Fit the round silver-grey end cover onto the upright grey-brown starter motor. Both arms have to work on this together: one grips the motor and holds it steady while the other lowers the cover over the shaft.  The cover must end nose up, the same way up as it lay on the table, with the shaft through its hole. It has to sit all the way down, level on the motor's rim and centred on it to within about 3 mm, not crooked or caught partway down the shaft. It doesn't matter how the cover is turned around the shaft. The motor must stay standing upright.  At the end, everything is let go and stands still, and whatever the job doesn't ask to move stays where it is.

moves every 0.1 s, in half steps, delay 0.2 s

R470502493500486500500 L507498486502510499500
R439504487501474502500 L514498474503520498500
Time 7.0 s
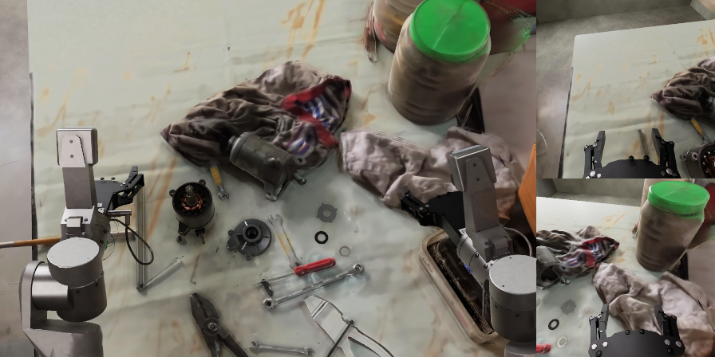C566 R561739355479557579596498527070e593734232 L441742362498559581600501502071e442731233

R442504487500476500500 L509500473504516500500
R444506486500476500500 L508500471504516500500
R434504485501470502500 L516498469504522500500
R445504488500476500500 L506498472503516501500
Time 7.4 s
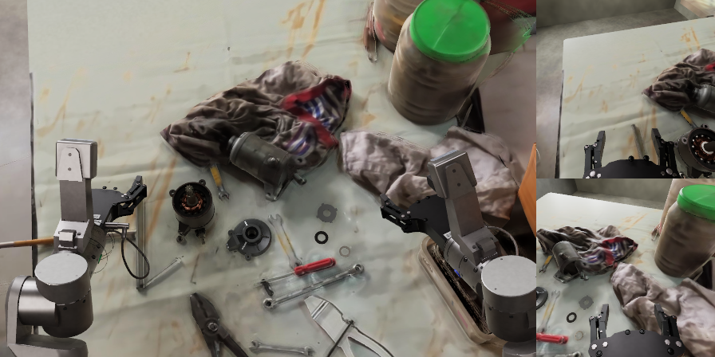C566 R551739353467556576591499541070e597733233 L444741358508557582600499491070e436730228

R446504489500476500500 L509500473504516500500
R432504486501470502500 L516498469506522498500e448472460
R448506488500476500500 L509502473503518501500e453474468
R448508488500474500500 L511502472503518501500
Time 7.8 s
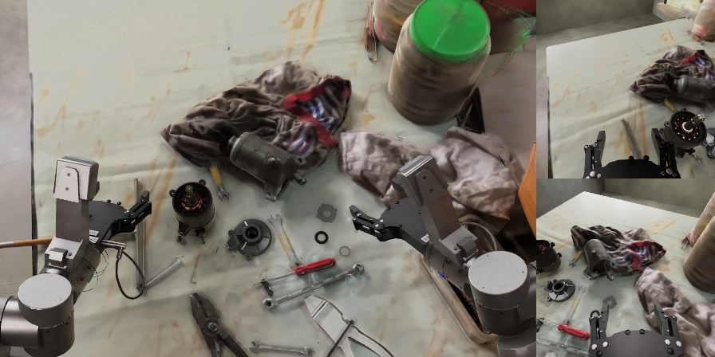C566 R539740350452555568582500558070e602731237 L447740352521553582597498477070e429727221

R435508487501468502500 L523500469505522497500
R454508491500478500500 L511502476503516501500
R454510491500480500500 L509502477503514501500
R438512488501474502500 L518498477503518498500
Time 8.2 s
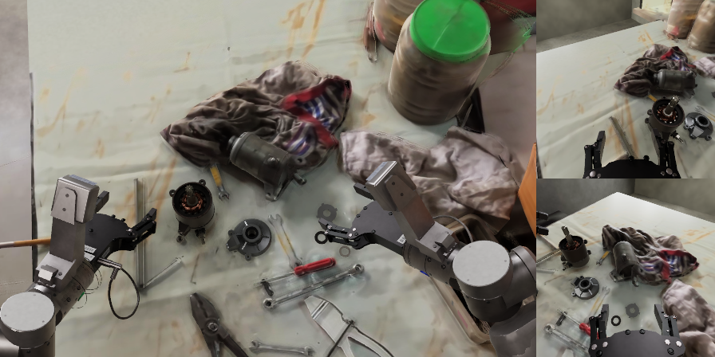C566 R527741347439555558569500573070e606729243 L451740347533551580593498463070e421722215

R438514488501474502500 L515502476503518498500
R440518488502474499500 L515502476504518500500
R442520487502474499500 L514506474504518500500
R449518490500478500500 L514504477502516499500
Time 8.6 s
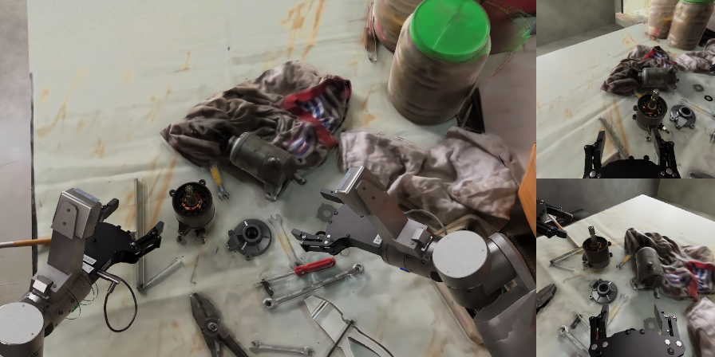C566 R515744344430554546555500583070e606728249 L455739342543547577587499451070e417719211

R472510497500488500500 L504506488500508500500
R475508497500490500500 L504502491502508499500
R471508495501486502500 L507504488502508499500
R471508495501488502500 L505504490500508500500
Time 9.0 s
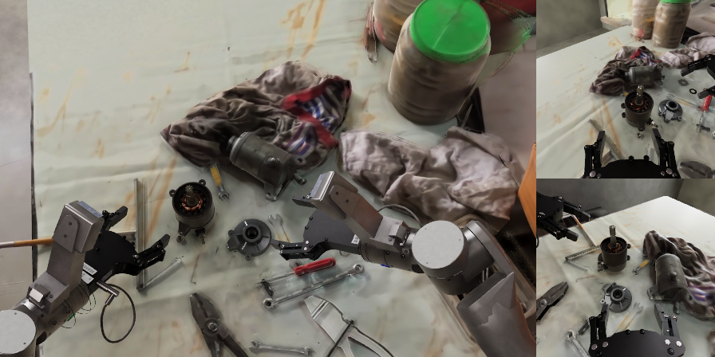C566 R507747343424554537544500590070e605727255 L457739339551545573582499443070e414716209

R479508497500492500500 L505502490500506500500
R481506496500492500500e499494517 L503502493500504500500
R483504496500492500500 L505502492502506499500
R487504499500494500500 L504500495
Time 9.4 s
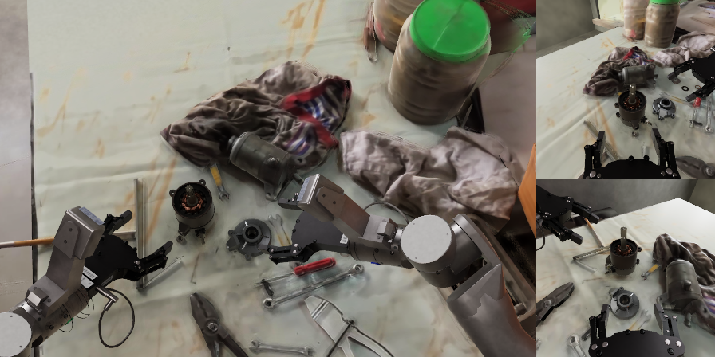C566 R502748342421553531537500593070e603727258 L459740337555545571579499439070e413715208

R486506497500494500500 L503504493500504500500
R483506496500492500500 L505504492
R489502498 L501504494
hold
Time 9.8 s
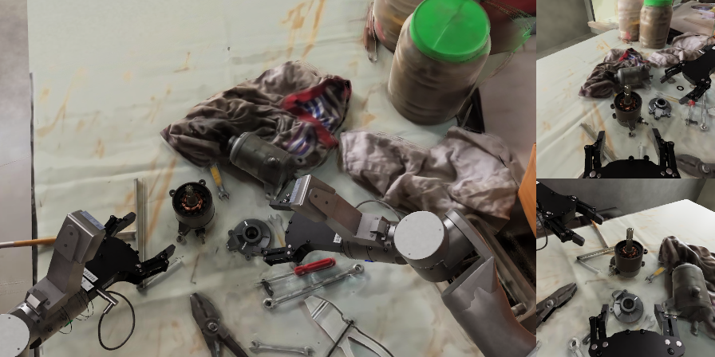C566 R499749341420553528533500595070e603726261 L460739336557544569577500436070e413715208

hold
hold
hold
R491506501500498500470 L513518520507510493500
R485512502500496500470 L528536539515518486500
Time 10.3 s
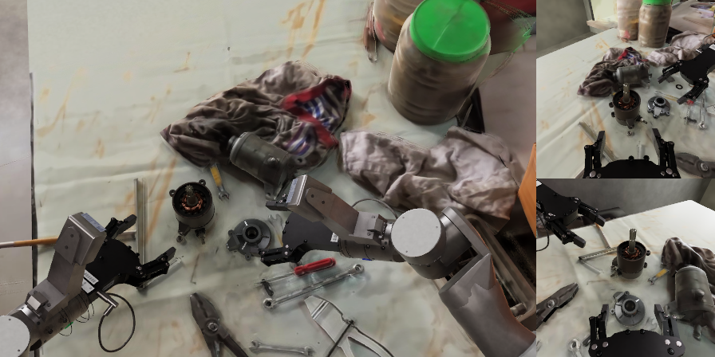C566 R499749341419553526531500595070e603726262 L460740335558544569577500436070e413715208

R489510502500496500481 L517536530508510490500
R490510504 L517532530508508490500
R489510505500496500500 L520532535511512488500
R488510503 L518536531506510491500
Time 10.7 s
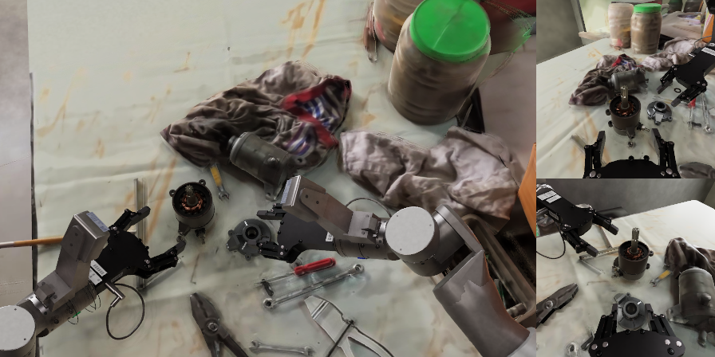C566 R497751341419553525529500596041e601726263 L464744341566534566571500429070e416718214

R493514504 L518522529502504496500
R497516502 L522512524
R500518500 L525508520
R500516500 L518508517
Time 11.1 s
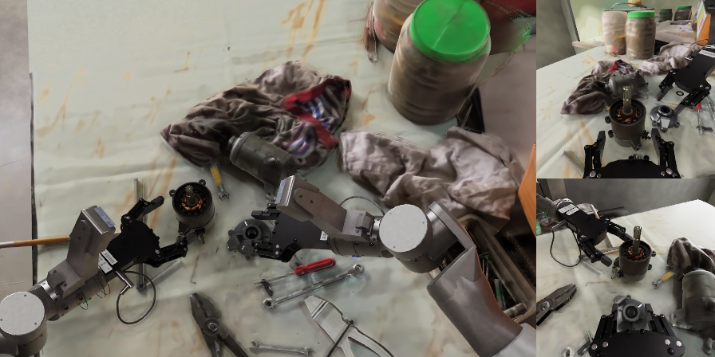C566 R495754342418553523527500596041e600725264 L468749346572528564567500425070e420721221

R499514498 L513506513
R500512500 L512506511
R500510500 L512506511
R500512500 L512508511
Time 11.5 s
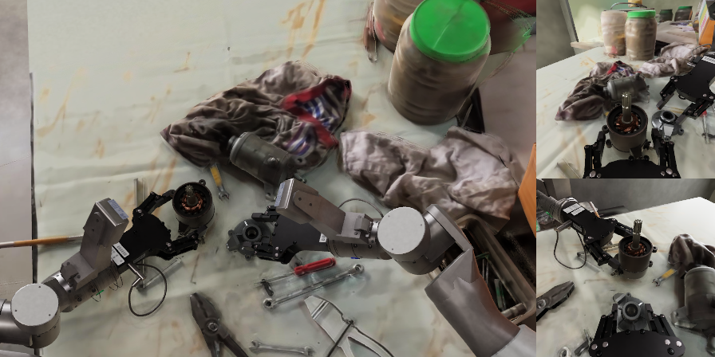C566 R495756342418553523527500596041e599726264 L471750349572527564567500425070e422723224

R499512498 L509508511
R499508498 L507506507
R500504500 L503502505
hold
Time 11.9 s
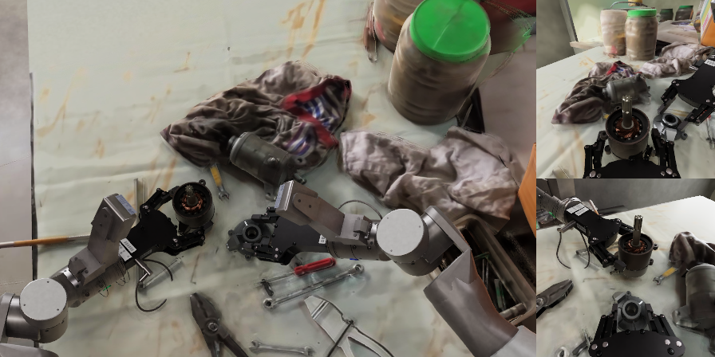C566 R494758342418553523527500596041e599726264 L473751351572528564567500425070e423723226

R500502500500500500460 L501502502500500500460
R500502500500500500460 L500504500500500500460
R500502500500500500471 L500502500500500500460
R500502500500500500471 L500502500500500500460
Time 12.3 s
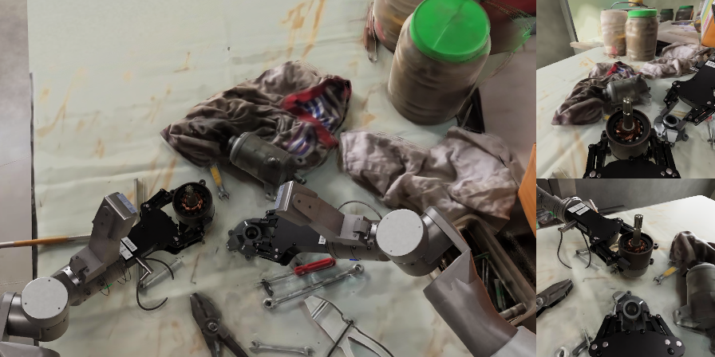C566 R494758342418553523527500596030e599726264 L474751351572527564567500425061e424723227

R500502500500500500471 L500502500500500500460
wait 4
R496462498
R491422496
R480388498
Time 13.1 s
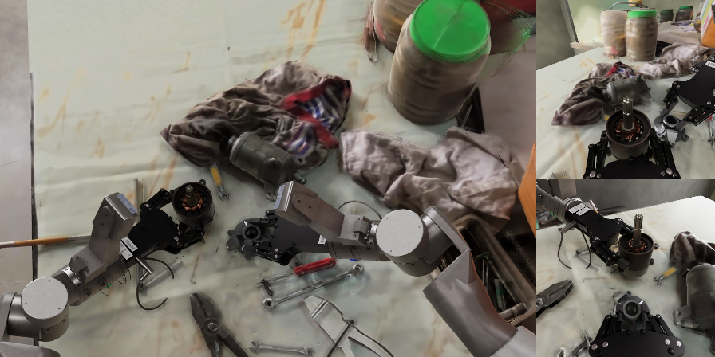C566 R494758342419553523528500596030e599726264 L474751351572527564567500425061e424723227

R478386500
R471390499
R467390500502496503490
R455414515504490502490
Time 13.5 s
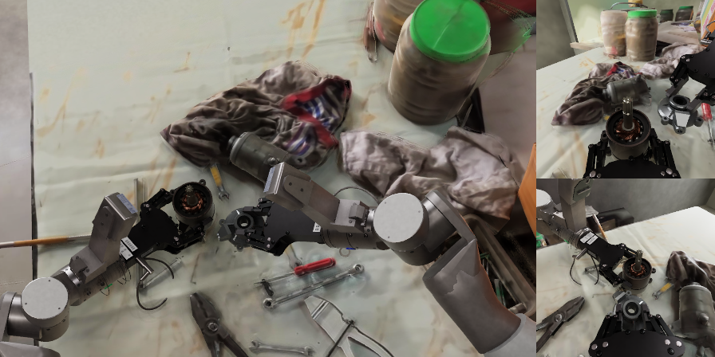C566 R491740341419554523528501596030e598724269 L474751351572527564567500425061e424723227

R448440526504488502490
R451460527501490502490
R472474516501494502490
R476486515503490501490
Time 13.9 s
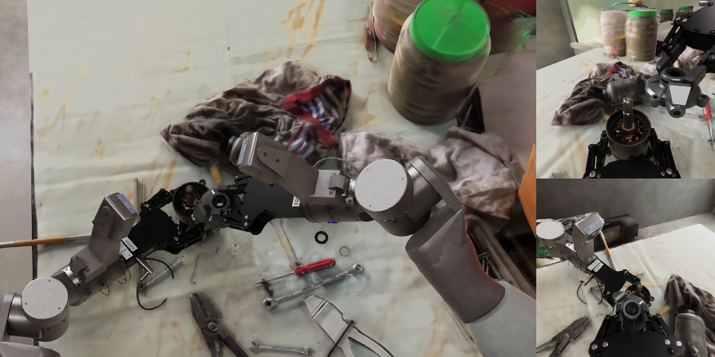C566 R483727344418554519522501597030e591720278 L474751351572527564567500425061e424723227

R475496516501488502490
R475496521501490502490
R479494516501490502490
R483494511500492500490
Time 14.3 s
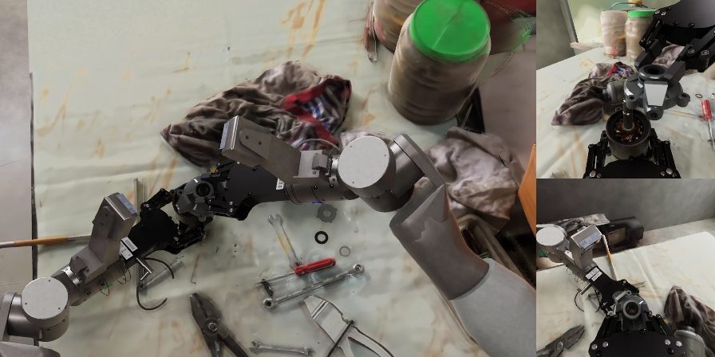C566 R478726347416553514516500599030e587716284 L474751351572527564567500425061e424723227

R485492510500494500490
R485492507501494502490
R487494509501494502490
R487494509501494502490
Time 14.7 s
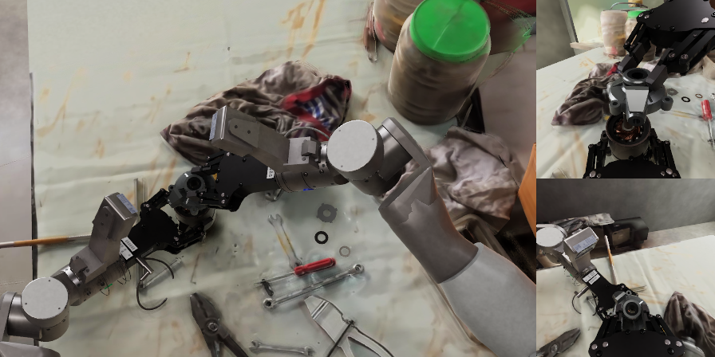C566 R474726349416553509511500599030e584713287 L474751351572527564567500425061e424723227

R490492506
R494492502
R497494499
R497494499
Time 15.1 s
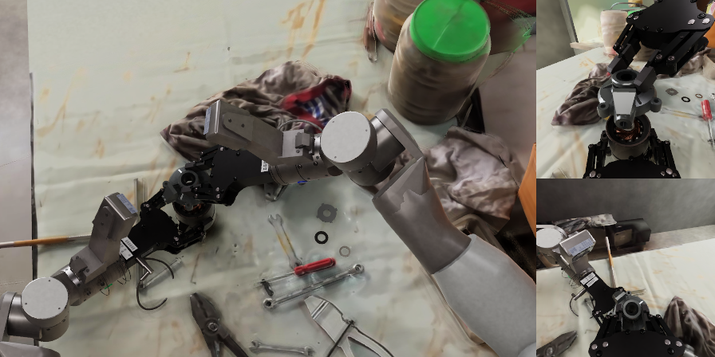C566 R473726351416553507509500600030e582711289 L474751351572527564567500425061e424723227

R499494498
R499494498
R499496498
hold
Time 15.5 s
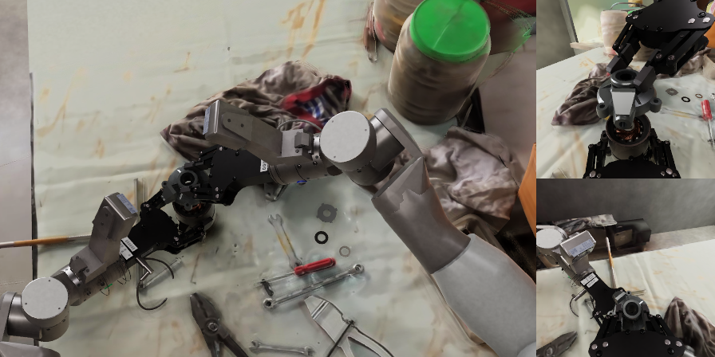C566 R472726351415553507508500600030e582711289 L474751351572527564567500425061e424723227

hold
R502502499
R502506499
R502510499
R503514501
R503514501
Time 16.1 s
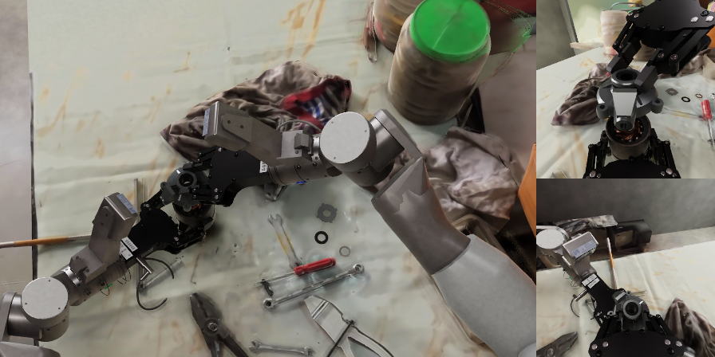C566 R472726350415552507508500600030e582711289 L474751351572527564567500425061e424723227

R503514501
R503516501
R504520502
R504522502
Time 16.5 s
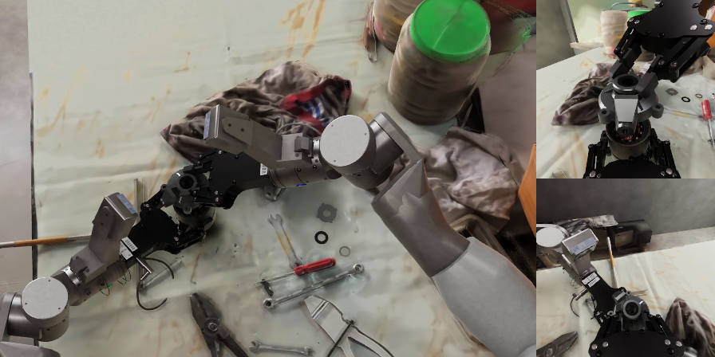C566 R472727350415552507508500600030e582712288 L474751351572527564567500425061e424723227

R501522502
R501522502
R502522499
R502522499
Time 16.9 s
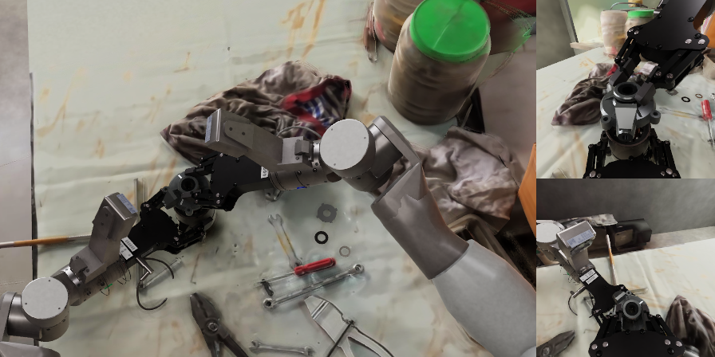C566 R472730350415552507508500600030e582712288 L474751351572527564567500425061e424723227

R500522500
R500522500
R499520498
R499520498
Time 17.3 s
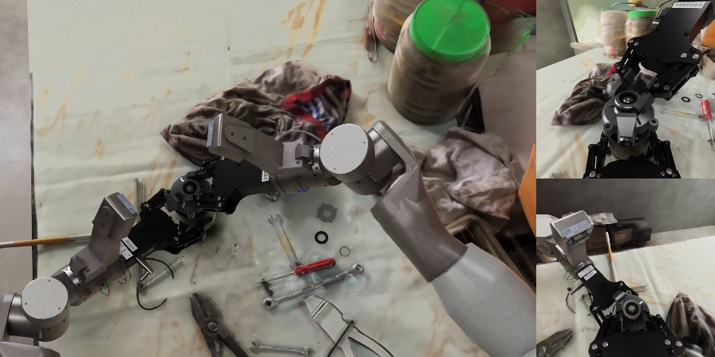C566 R472734351415552507508500600030e582713287 L474751351572527564567500425061e424723227

R499520498
R499520498
R500520500
R500518500
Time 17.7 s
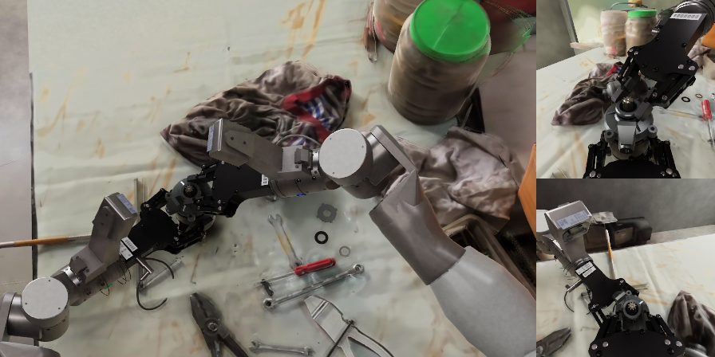C566 R472737351415552507508500600030e582714286 L474751351572527564567500425061e424723227

R499512498
R499506498
R499504498
R499504498
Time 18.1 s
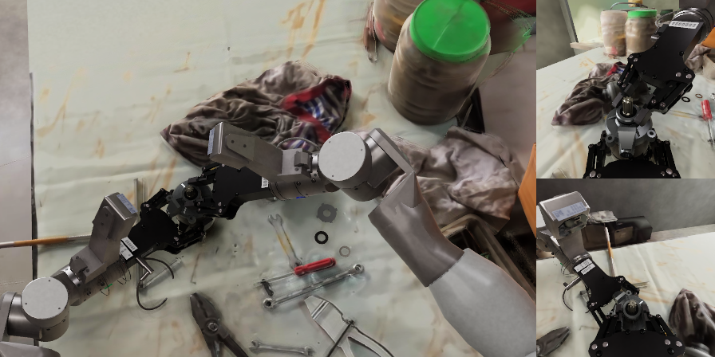C566 R472739351415552507508500600030e582714286 L474751351572527564567500425061e424723227

R500504500
R502504499
R502504499
R502504499
R502504499
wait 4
R500502500499498498514 L500502500500500500514
R500502500499498498511 L500502500500500500510
R500502500500500500509 L500502500500500500508
R498494501 L503492501
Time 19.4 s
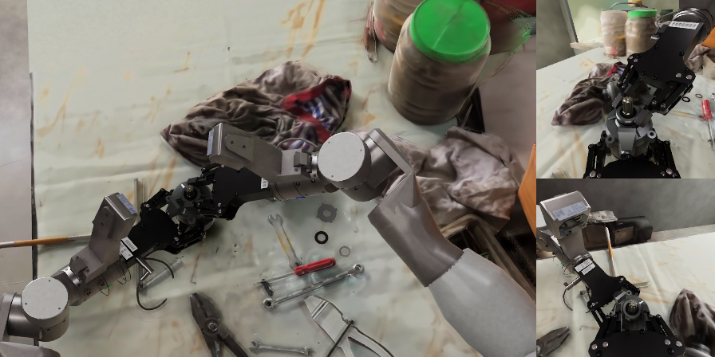C566 R472739350415553506508500600035e582714286 L474752351572528564567500425064e424723227

R499496503 L503492501
R500496504 L501492502
R499496503 L501496502
R500482500 L479488482
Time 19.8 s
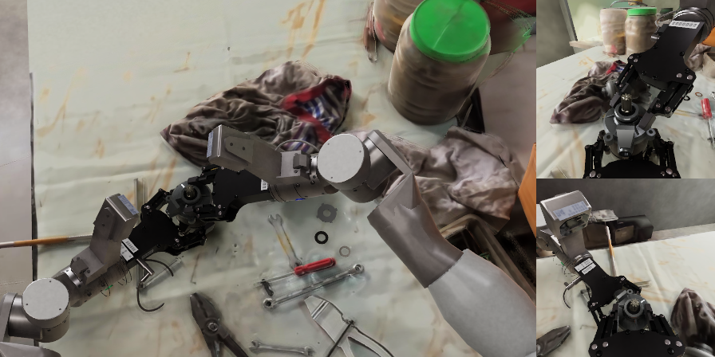C566 R472740350415553506508500600040e582714286 L474752351572528564567500425069e423723226

R503468501 L457480463
R503462501 L446484456
R504474502 L465492468
R529460482500514500500 L469470470
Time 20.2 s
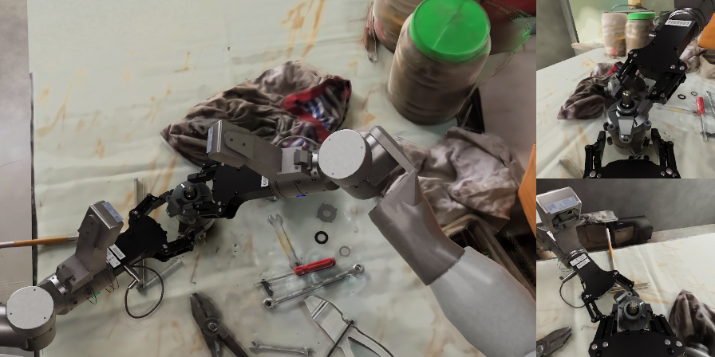C566 R473736350415553507508500600040e583714286 L469749347572527564567500425069e421722222

R557440463500528500500 L463442464
R541456467501516502500 L472458478
R514490484 L490488492
R502504499 L502504496
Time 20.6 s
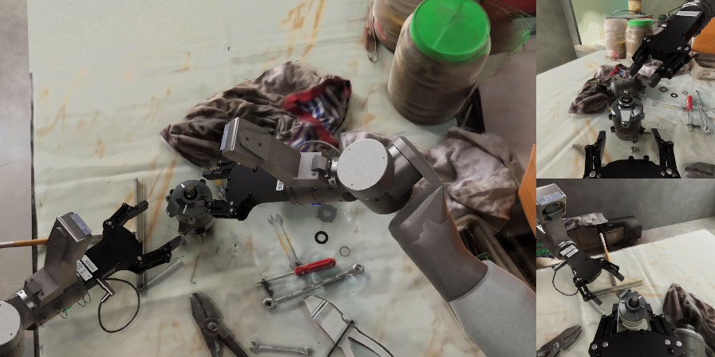C566 R479727347417553516519500598040e588717282 L462742341572527564567500426069e416718216

hold
hold
hold
hold
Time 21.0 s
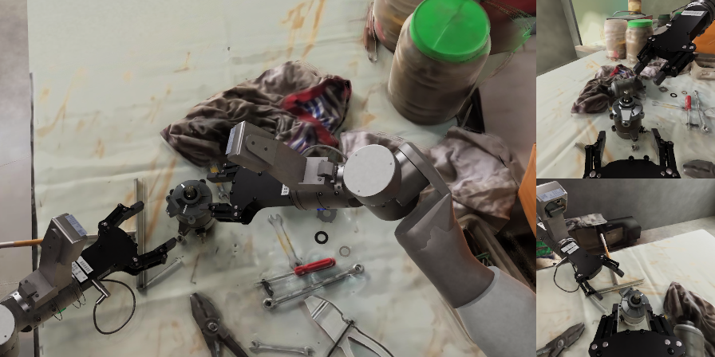C566 R480727346417553517520500598040e589718281 L461741340572527564567500426069e415717215

hold
hold
hold
hold
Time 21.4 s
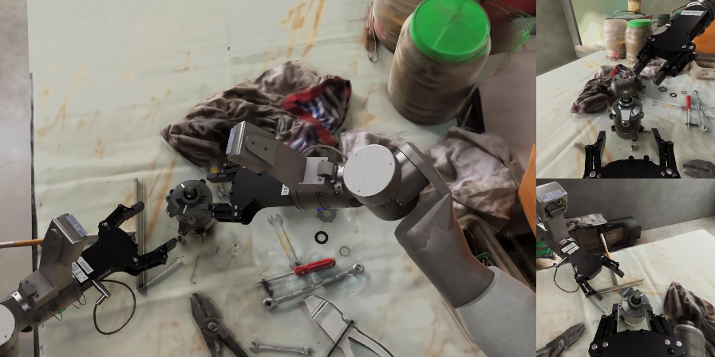C566 R480727346417553517520500598040e589718281 L461741340572527564567500425069e415717215

hold
hold
hold
hold
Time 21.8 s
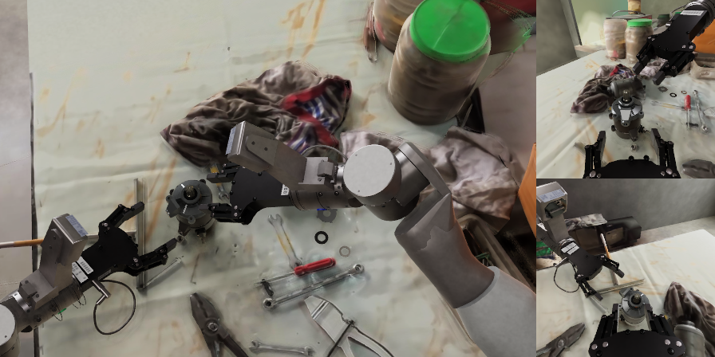C566 R480727346417553516519500598040e589718281 L461741340572527564567500425069e415717215

hold
hold
hold
hold
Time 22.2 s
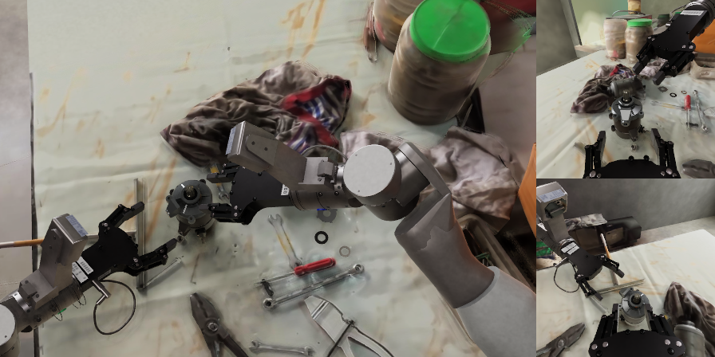C566 R480727346417553516519500598040e589718281 L461741340572527564567500425069e415717215

done
